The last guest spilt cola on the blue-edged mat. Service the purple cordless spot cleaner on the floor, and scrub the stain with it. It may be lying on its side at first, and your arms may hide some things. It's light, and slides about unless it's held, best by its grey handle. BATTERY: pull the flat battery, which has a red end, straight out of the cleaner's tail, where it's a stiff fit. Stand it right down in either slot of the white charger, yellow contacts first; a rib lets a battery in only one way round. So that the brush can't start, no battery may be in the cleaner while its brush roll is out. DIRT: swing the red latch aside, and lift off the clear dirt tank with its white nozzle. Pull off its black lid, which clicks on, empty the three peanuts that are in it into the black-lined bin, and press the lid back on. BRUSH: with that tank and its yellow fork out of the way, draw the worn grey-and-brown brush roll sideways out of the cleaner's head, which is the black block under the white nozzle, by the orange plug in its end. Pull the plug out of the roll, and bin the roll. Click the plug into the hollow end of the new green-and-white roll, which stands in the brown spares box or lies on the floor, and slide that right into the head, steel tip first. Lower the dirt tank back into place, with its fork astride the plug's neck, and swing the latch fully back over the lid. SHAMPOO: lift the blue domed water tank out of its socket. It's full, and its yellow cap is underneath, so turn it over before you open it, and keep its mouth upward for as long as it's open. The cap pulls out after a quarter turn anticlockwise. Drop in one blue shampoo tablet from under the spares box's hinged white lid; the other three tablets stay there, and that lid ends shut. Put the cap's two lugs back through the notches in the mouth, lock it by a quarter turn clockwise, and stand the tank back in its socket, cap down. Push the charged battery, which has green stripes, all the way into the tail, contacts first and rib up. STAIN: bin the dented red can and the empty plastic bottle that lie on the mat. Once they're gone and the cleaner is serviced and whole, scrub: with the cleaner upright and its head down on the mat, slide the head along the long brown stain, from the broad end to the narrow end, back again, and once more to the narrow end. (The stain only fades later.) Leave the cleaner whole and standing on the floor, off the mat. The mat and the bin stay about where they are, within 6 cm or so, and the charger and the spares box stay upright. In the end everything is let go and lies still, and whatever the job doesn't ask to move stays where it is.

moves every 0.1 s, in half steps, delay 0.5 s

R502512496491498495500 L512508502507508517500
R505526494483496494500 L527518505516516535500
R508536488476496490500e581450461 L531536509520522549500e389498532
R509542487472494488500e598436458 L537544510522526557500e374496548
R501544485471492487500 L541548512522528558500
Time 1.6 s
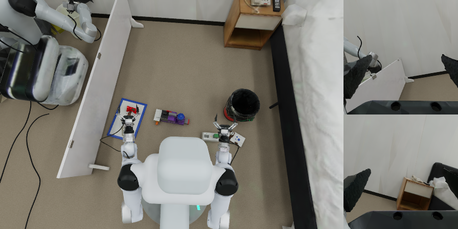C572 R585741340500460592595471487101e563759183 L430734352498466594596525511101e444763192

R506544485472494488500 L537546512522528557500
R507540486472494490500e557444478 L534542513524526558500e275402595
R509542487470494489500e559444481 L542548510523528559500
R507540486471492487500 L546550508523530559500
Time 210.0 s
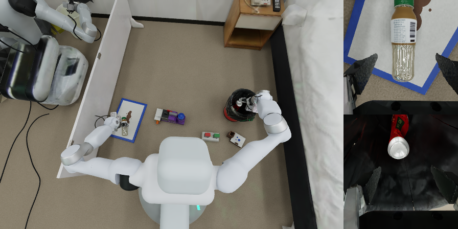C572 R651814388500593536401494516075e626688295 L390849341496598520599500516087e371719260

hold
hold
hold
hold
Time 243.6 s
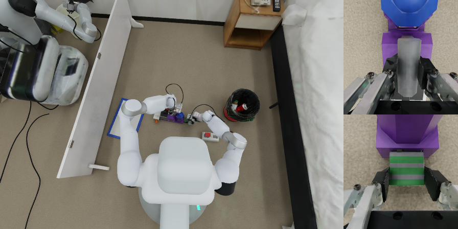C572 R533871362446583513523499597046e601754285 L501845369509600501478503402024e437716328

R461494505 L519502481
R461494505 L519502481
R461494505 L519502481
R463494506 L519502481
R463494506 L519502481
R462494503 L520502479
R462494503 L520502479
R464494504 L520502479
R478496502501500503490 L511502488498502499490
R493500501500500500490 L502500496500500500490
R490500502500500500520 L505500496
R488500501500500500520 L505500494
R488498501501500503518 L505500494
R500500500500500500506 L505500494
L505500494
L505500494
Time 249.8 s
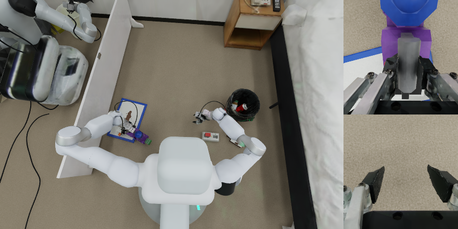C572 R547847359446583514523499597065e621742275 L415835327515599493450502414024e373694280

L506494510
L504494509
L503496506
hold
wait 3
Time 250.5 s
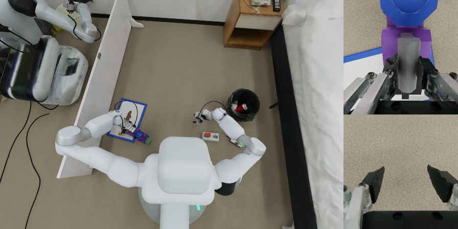C572 R547847359446583514523499597065e621742275 L416834328515599494450502413024e373694280

L497512501501500507490
L496526503503500513490
L496530500501502512490
L497528494500502509490
L494524495
L492520498
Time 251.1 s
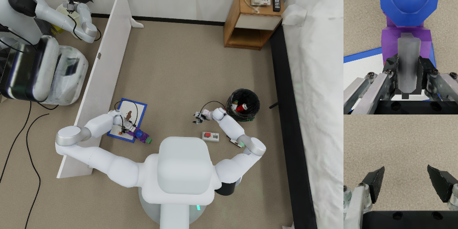C572 R547847359446583514523499597065e621742275 L416834329514599494450502413024e374694281

L497514514
L503508533
L509502556498500499490
L514500568e523518534
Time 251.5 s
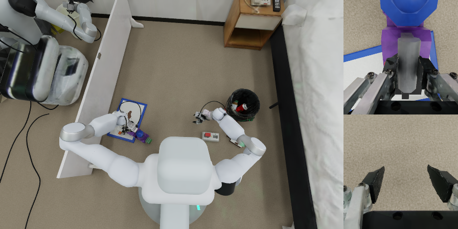C572 R547847359446583514523499597065e621742275 L416839329508600495449500414024e376696286

L515500580e528522537
L516500583
L514500586500498500490
L513500588
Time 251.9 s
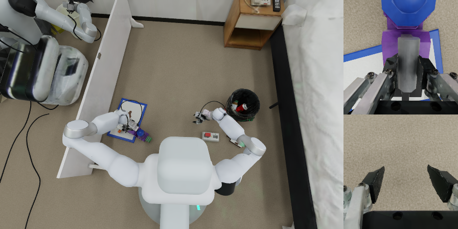C572 R547847359446583514523499597065e621742275 L418841334508600495449499414024e379697290

L509500583
L508500576500498500490
L504498565e532524525
L500500556e526524520
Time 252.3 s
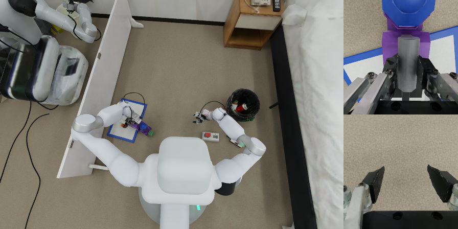C572 R547847359446583514523499597065e621742275 L423841349509599494449499414024e386701299

L490500511
L479500471500498500490
L471502438
L470502428
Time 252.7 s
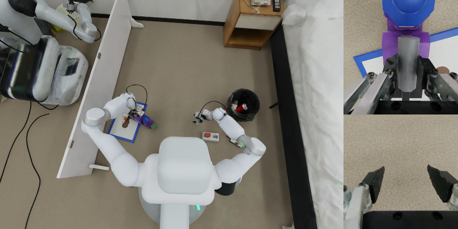C572 R547847359446583514523499597065e621742275 L428840365510599493449500414024e394704308

L472500418498500499490
L476498411
L475498408e448494430
L474500406498500499490e450498427
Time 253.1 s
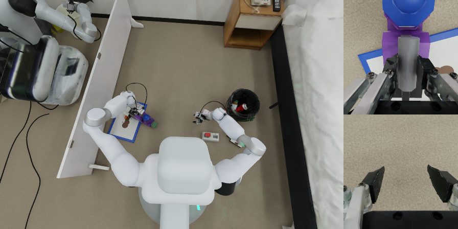C572 R547847359446583514523499597065e621742275 L427840365511599494449500414024e393706307

L479500415
L482500421499500497490
L483502433
L483502442
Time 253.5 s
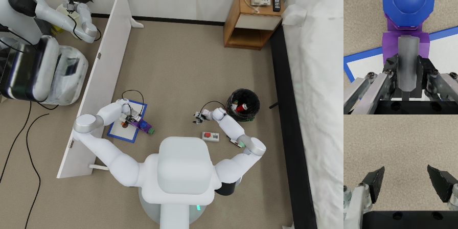C572 R547847359446583514523499597065e621742275 L421840349511599493450500414024e384703297

L497502485498500499490
L510500525
L516500560
L518498574501500498490
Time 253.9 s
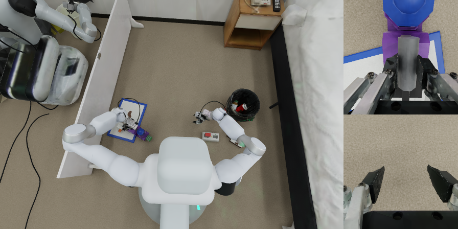C572 R547847359446583514523499597065e621742275 L417839333513599493450500414024e376701284

L516498583e529526544
L513498588e534530547
L517500590498498499490
L518500592
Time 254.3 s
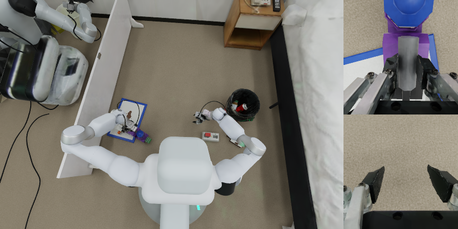C572 R547847359446583514523499597065e621742275 L418840332513599491450499414024e376701284

L513502588
L509502579
L503502564e537526533
L502502557500498500490e532526525
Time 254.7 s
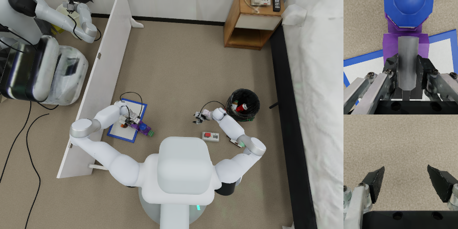C572 R547847359446583514523499597065e621742275 L423839348515598491449500414024e382706294

L497486532
L492472512
L491462500
L494460503
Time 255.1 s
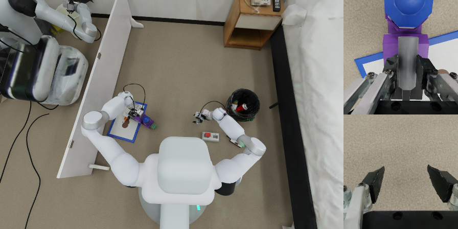C572 R547847359446583514523499597065e621742275 L428839364516598490449500414023e391709305

L497474505
L499490506
L496498503
L495498502
